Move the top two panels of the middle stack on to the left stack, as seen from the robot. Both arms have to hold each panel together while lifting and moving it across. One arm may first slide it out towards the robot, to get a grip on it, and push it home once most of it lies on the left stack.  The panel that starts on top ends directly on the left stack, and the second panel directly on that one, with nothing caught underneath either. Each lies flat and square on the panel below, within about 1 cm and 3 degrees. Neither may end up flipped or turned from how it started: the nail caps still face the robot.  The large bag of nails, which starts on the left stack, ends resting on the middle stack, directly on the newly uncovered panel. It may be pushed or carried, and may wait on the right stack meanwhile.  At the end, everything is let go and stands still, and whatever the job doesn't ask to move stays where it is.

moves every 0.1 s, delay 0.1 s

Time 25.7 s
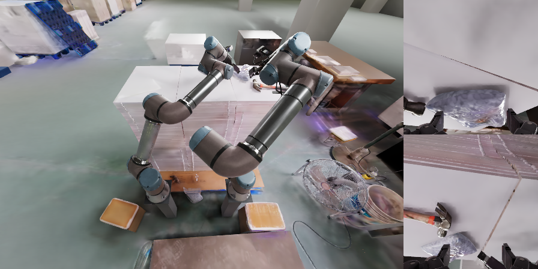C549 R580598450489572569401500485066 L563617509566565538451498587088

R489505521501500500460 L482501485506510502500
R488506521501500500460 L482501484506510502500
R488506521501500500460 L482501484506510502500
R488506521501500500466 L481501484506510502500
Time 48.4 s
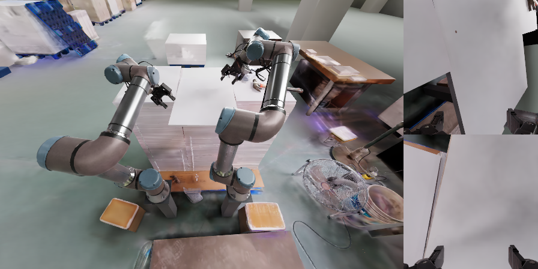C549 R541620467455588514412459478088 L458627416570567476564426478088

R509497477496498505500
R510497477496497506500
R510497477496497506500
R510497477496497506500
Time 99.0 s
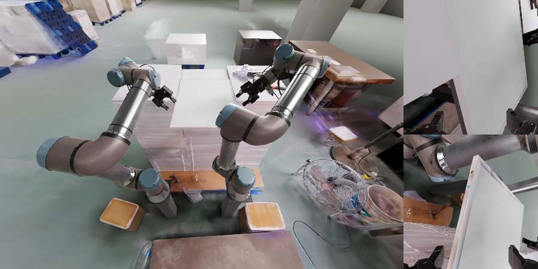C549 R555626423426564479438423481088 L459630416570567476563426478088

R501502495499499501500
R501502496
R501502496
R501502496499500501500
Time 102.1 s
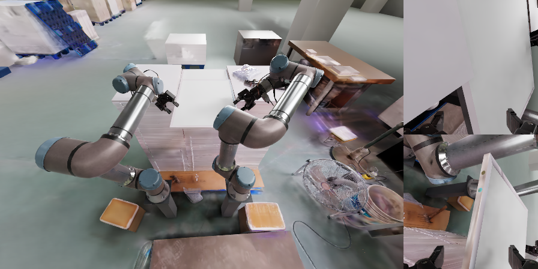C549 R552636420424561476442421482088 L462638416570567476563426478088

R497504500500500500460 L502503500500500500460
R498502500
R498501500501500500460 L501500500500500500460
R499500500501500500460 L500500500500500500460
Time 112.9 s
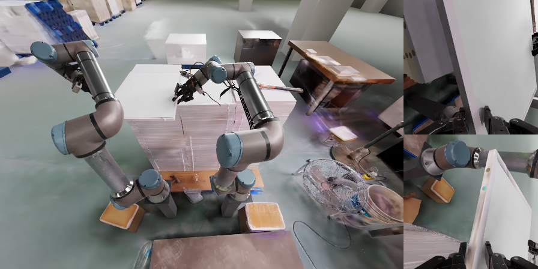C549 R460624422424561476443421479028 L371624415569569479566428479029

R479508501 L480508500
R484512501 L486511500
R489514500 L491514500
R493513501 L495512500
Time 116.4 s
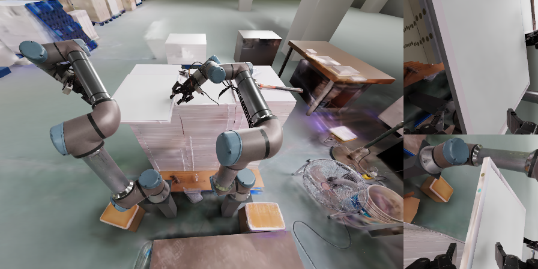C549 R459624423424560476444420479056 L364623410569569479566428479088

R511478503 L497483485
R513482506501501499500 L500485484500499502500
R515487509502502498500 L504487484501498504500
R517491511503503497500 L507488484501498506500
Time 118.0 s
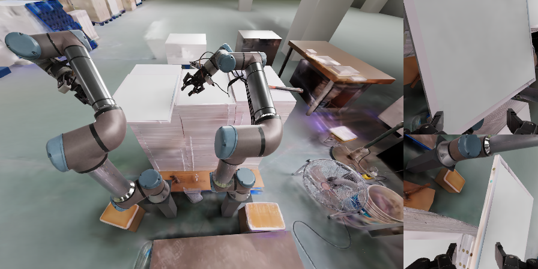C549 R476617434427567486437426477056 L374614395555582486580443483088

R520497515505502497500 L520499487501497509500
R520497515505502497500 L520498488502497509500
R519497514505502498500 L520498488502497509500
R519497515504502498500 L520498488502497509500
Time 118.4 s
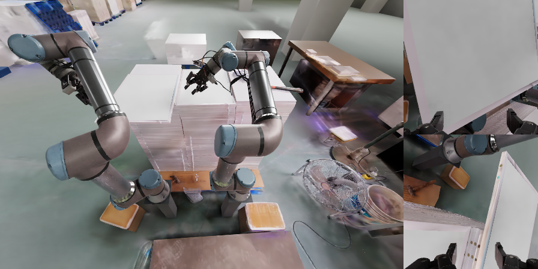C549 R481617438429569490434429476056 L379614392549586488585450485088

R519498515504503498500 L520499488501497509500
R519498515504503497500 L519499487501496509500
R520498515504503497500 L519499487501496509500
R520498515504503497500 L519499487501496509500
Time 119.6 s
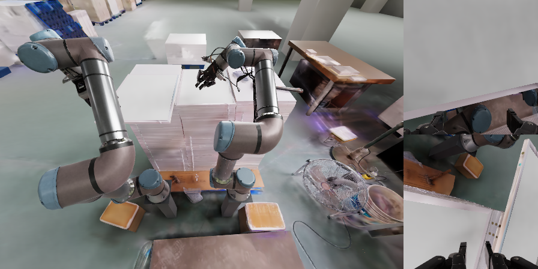C549 R495616449433575501428436474022 L393613383528596494595471492088

R519498515504502498484 L519502488502496509500
R519498515504502498485 L519503488502497509500
R520498516504502497500 L519505488502497510500
R520498516504503497500 L519506488501497510500
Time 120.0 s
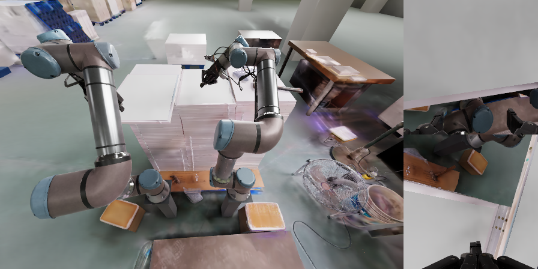C549 R500616452435576505426438474001 L398613379521598496598479494088

R520498516504503497500 L518507488501496510500
R519498516504503497500 L518507488501496510500
R519498516504503497500 L517509489501496509500
R519498516504503497500 L516511490502496509500
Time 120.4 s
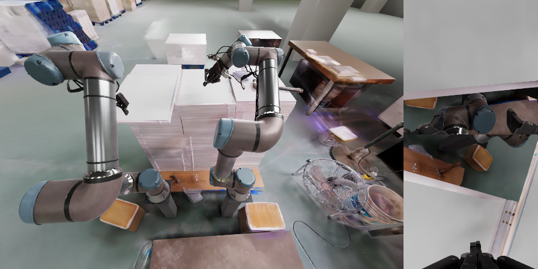C549 R505616456437577509424441474001 L402614376512599497599488497088

R520499516504502497500 L516512490502497509500
R520499516504502497500 L515513491502497509500
R520499515504502497500 L515513491501497509500
R519498515504503497500 L511510493501497507500
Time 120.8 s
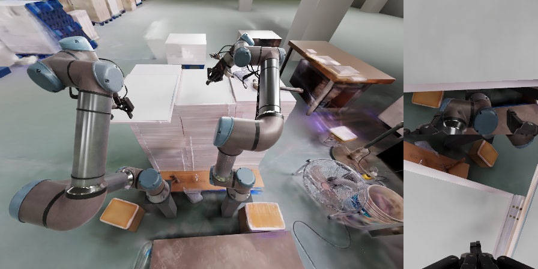C549 R509616460439579512422444474001 L406617374505600499600495500088

R519498515504503497500 L507507495501498505500
R519498516504503497500 L504504497
R520498516504503498500 L502502499
R520498516504503498500
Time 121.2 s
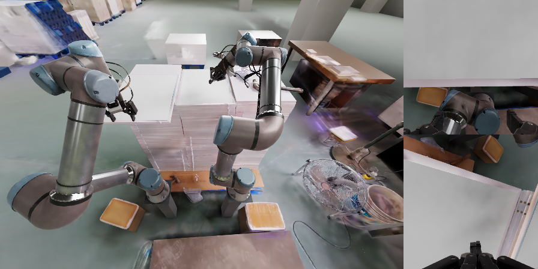C549 R514616463442580516420447474001 L408619372500600500600500502088

R520498516504503498500
R520498516505502497500
R519498516504502497500
R519498516504502497500
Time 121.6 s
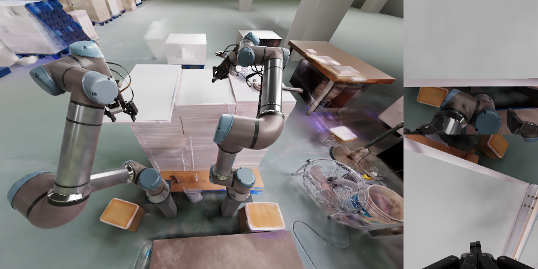C549 R519616467444580520418449474001 L409619372499600500600501502088

R519498516504502497500
R520498516504503497500
R520498516504503497500
R520498516504503497500
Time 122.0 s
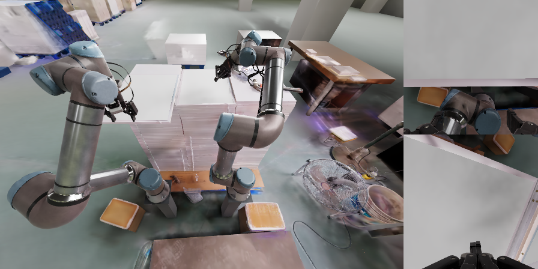C549 R524616471446581524416452474001 L409619372499600500600501502088

R520498516504503497500
R520498516504503497500
R519498515504503497500
R519498515504502497500
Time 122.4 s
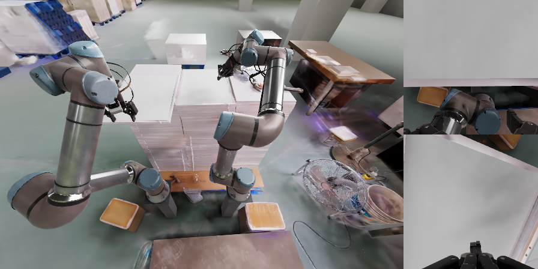C549 R529615474449581528414455475001 L409619372500600500600500502088

R519498515504502497500
R520498516504502497500
R520498516504503497500
R520498516504503497500
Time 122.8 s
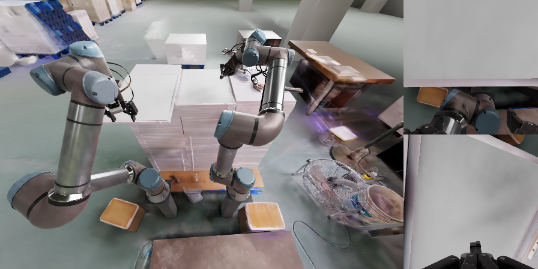C549 R533615478451582531413458475001 L409619372500600500600500502088

R520498516504503497500
R520498516504503498500
R519498515504503498500
R519498515504503498500
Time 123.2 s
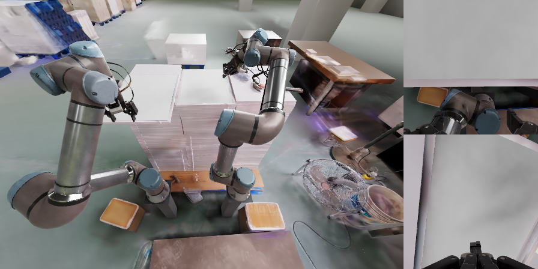C549 R538615481454582535411460476001 L409619372500600500600500502088

R519498515504502497500
R520498516504502497500
R520498516504502497500
R520498516504503497500
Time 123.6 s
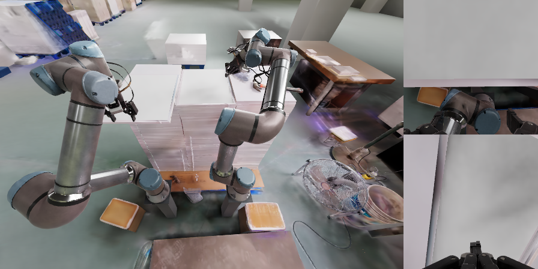C549 R543615485457582538410463477001 L409619372500600500600500502088

R520498516504503497500
R520498516504503497500
R519498516504503497500
R519498516504503497500
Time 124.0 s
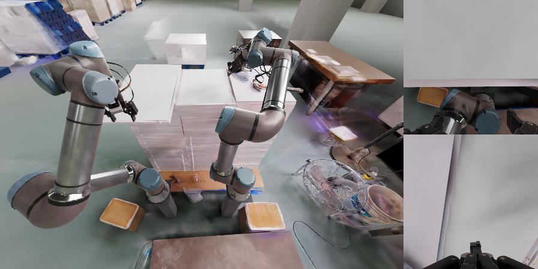C549 R548615489460581542409466478001 L409619372500600500600500502088

R519498516504503497500
R520498516504503497500
R520498516504503497500
R520498516504502497500
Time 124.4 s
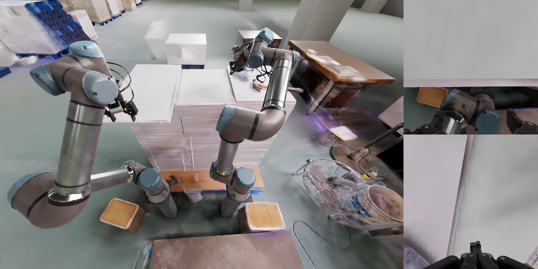C549 R552615492463581545407469479001 L409619372500600500600500502088

R520498516504502497500
R520498516504502497500
R519498515504502498500
R519498515504503498500
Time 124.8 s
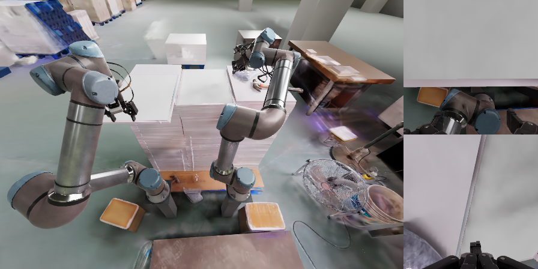C549 R557615496466581548406472480001 L409619372500600500600500502088

R519498515504503498500
R520498515504503497500
R520498516504503497500
R520498516504503497500
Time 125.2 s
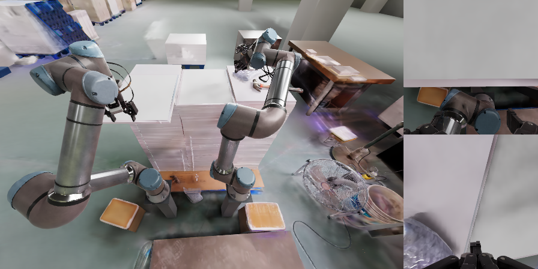C549 R562614500468580552405474481001 L409619372500600500600500502088

R520497516504503497500
R520497516504503497500
R519498515504503497500
R520498515504502497500
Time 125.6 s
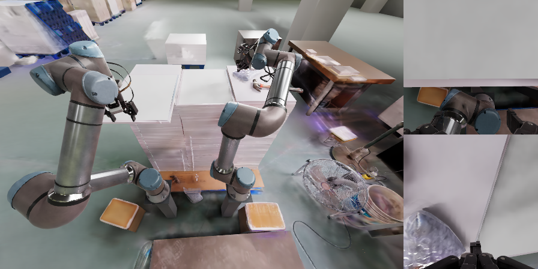C549 R567614503472579555404477483001 L409619372500600500600500502088

R520498516504502497500
R520498516504502497500
R520498516504503497500
R520498516504503497500
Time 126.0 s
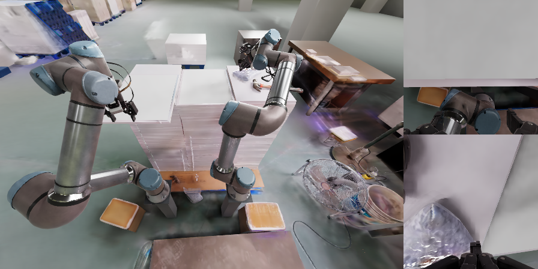C549 R572614507475578558403480484001 L409619372500600500600500502088

R520498516504503497500
R520497516504503497500
R519497515504503497500
R519497515504503498500
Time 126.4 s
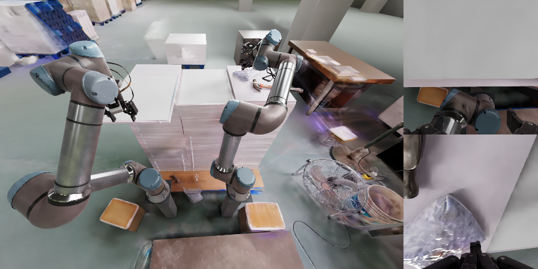C549 R576614510478576561402483486001 L409619372500600500600500502088

R519498515504503498500
R520498516504502498500
R520498516504502497500
R520498516504502497500
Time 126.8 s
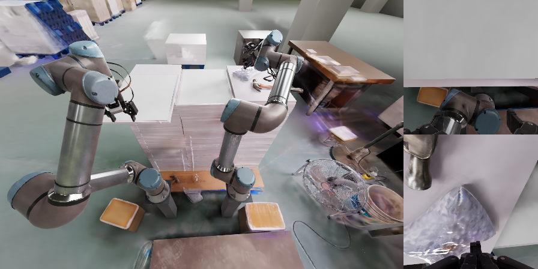C549 R581614514481575563402485488001 L409619372500600500600500502088

R520498516504503497500
R520498516504503497500
R519498515504503497500
R519498515504503497500
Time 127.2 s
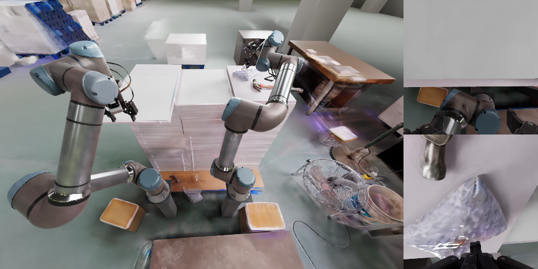C549 R586614518484573566401488489001 L409619372500600500600500502088

R519498516504503497500
R520498516504503497500
R520498516504503497500
R520498516504503497500
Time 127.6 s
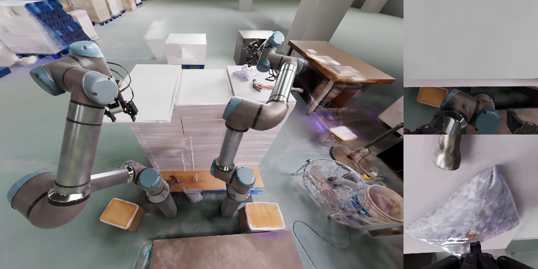C549 R591613521488572569401491491001 L409619372500600500600500502088

R520498516504502497500
R520498516504502497500
R519498516503502497500
R519498516503502497500
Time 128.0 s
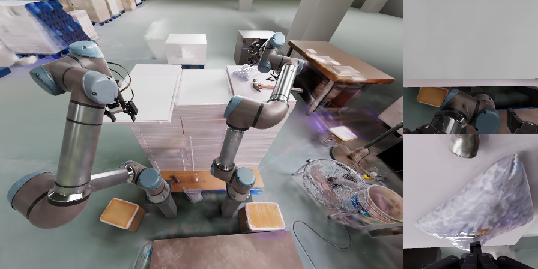C549 R596613525491570571400494493001 L409619372500600500600500502088

R519499516503503498500
R519499516504503498500
R519500516504503498500
R519500516504503498500
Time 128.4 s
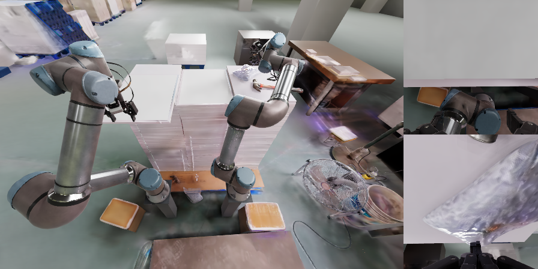C549 R600613529494568573400496495001 L409619372500600500600500502088

R519500516504502497500
R520500517504502497500
R519500516503502497500
R519501516503502498500
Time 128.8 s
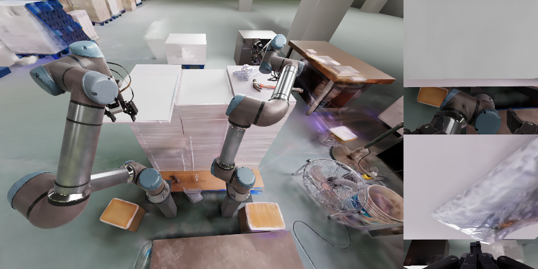C549 R605614532497566575400498497001 L409619372500600500600500502088

R518501516
R518502517
R518502517
R518502517
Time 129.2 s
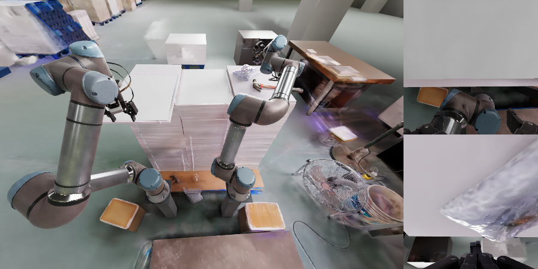C549 R609614536499565576400500499001 L409619372500600500600500502088

R518502517
R518503517
R517503517
R517503517
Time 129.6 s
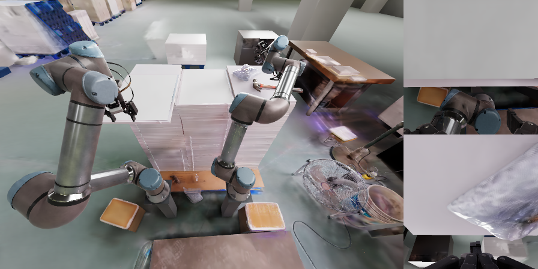C549 R614615540499564577400500499001 L409619372500600500600500502088

R516504516
R515504516
R514504515
R513503514
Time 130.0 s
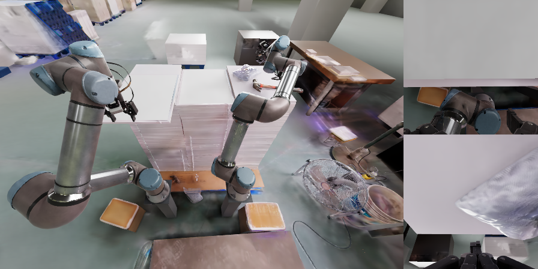C549 R618616544499564577400500499001 L409619372500600500600500502088

R512503512
R511503511
R510503510
R509502509
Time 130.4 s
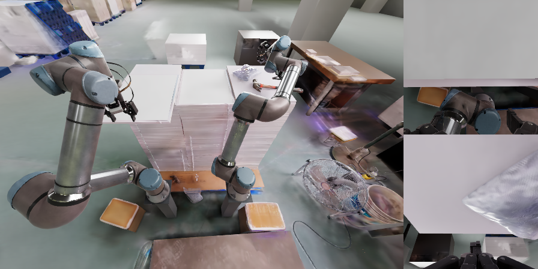C549 R621617547499564577400500499001 L409619372500600500600500502088

R508502509
R507501508
R506501507
R505501506
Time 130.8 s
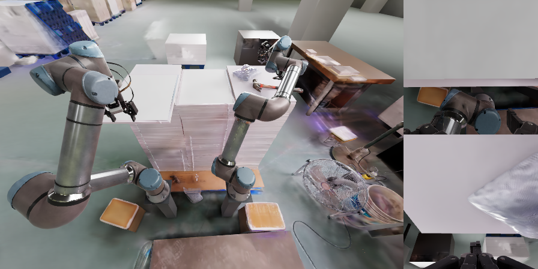C549 R623618549499564577400500499001 L409619372500600500600500502088

R505501506
R504501505
R504501504
R503501504
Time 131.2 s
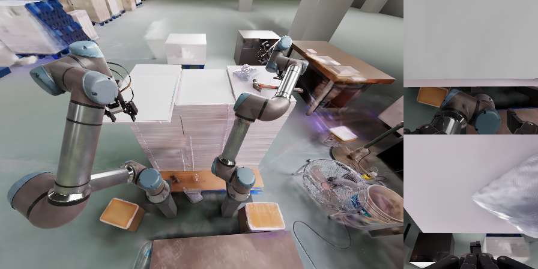C549 R625618550499564577400500499001 L409619372500600500600500502088

R503500504
R503500504
R503500503
R503500503
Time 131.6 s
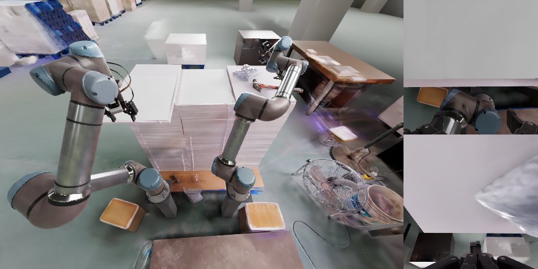C549 R625619551499564577400500499001 L409619372500600500600500502088

R503500503
R502500503
R502500503
R502500503
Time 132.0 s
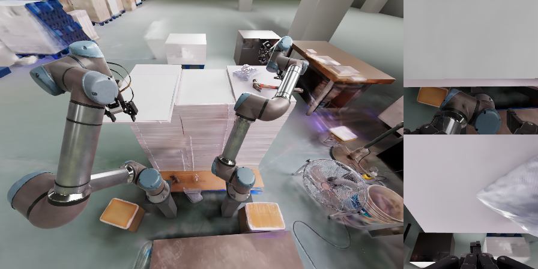C549 R626619552499564577400500499001 L409619372500600500600500502088

R502500503
R503500503
R502500503
R501500502
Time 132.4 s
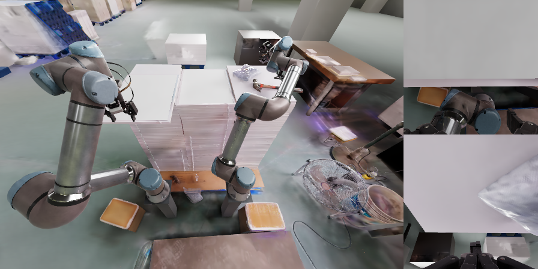C549 R627619552499564577400500499001 L409619372500600500600500502088

hold
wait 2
R498505500499500500500 L500506501
R495511499498500500500 L500512502
R493516499497500500500 L500518503
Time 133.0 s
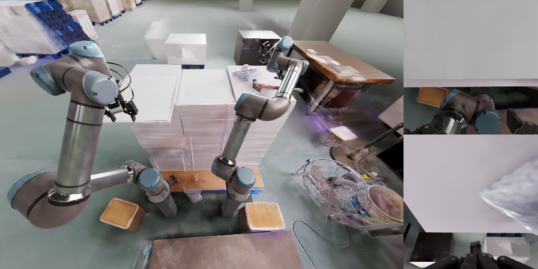C549 R627619553499564577400500499001 L409619372500600500600500502088

R491521498496499500500 L500521504
R489521498496499500500 L500523504
R489520497496499499500 L500524504
R489520497496500499500 L499524504
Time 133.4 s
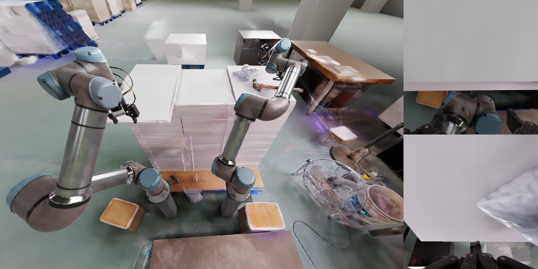C549 R626624553499567574400499499001 L409624373500600500600500502088

R487518495496500499500 L499523506
R485515493497500499500 L499522507
R484511490 L499517511
R483506489 L500512514
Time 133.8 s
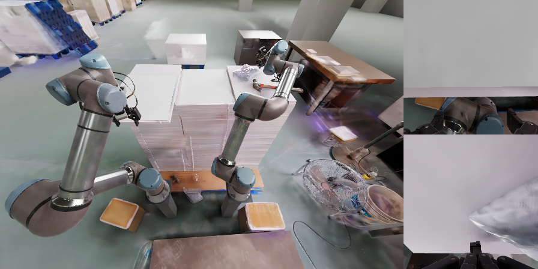C549 R623629552499569572400500498001 L409630375500600500600500502088

R483503488 L500507516
R484500488 L500504517
R484499488 L500502518
R484499489 L500502518
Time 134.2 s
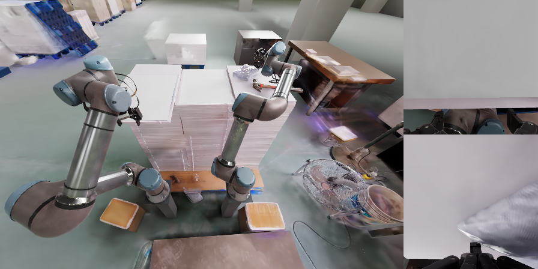C549 R620631549499570572400500498001 L409632378500600500600500502088

R483499488 L499501520
R482500487 L499501523
R481500487 L499500524
R481500486 L499499525
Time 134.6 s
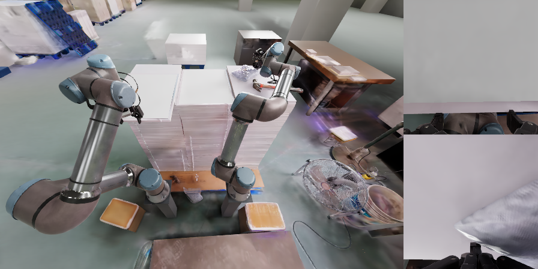C549 R616630547499570572400500498000 L408632382500600500600500502088

R480500486 L499499526
R480500486 L499499526
R480500485 L499500526
R481500486 L499500525
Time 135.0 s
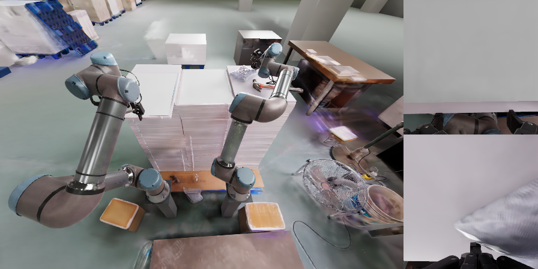C549 R612630544499570572400500498000 L408632388500600500600500502088

R481500486 L499500525
R481500486 L499500525
R480500486 L500499526
R480500485 L500499526
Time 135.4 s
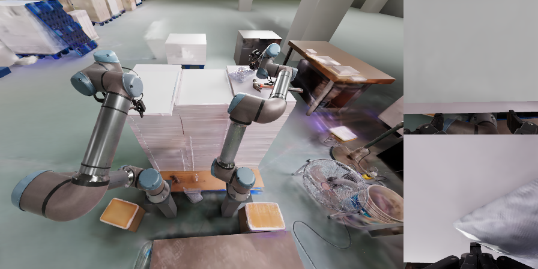C549 R608630541499570572400500498000 L408632394500600500600500502088

R480501485 L500499526
R480501485 L499499526
R480501485 L499499526
R481501486 L499500526
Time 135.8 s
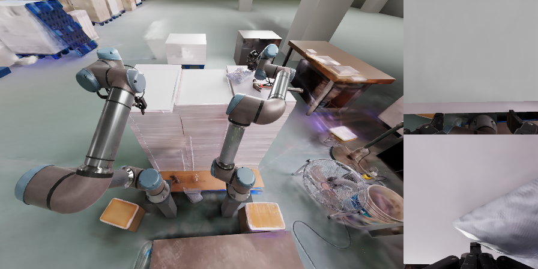C549 R604630537499570572400501498000 L408632400500600500600500502088

R481501486 L499500526
R481501486 L499500526
R481500486 L499499526
R480500485 L499499526
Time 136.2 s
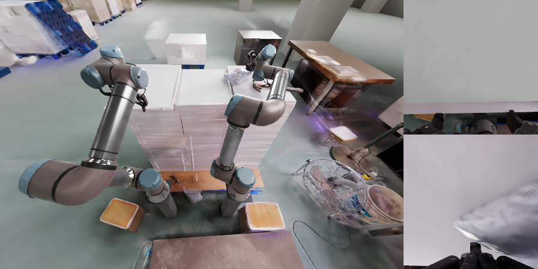C549 R600630534499570572400501498000 L408632406500600500600500502088

R480501485 L499499526
R480501485 L499499526
R480501485 L499500526
R481501486 L499500525
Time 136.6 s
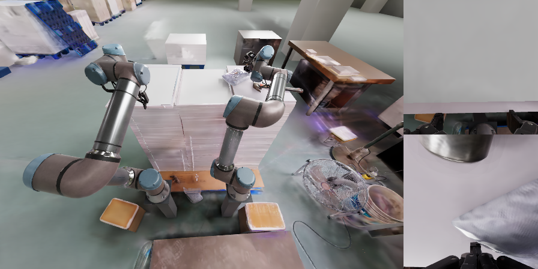C549 R595630531499570572400501498000 L408632412500600500600500502088

R481501486 L499500525
R481501486 L499500525
R481501486 L499499525
R480501485 L499499526
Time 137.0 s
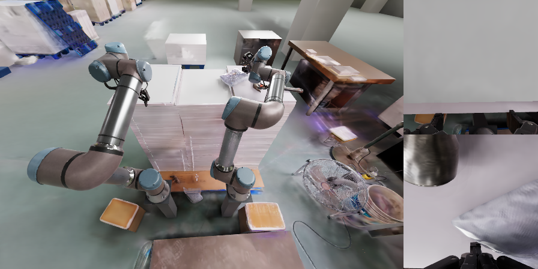C549 R591630528499570572400501498000 L408632418500600500600500502088

R481501485 L500499525
R480501485 L500499523
R479501484 L500500520
R479501484 L500500517
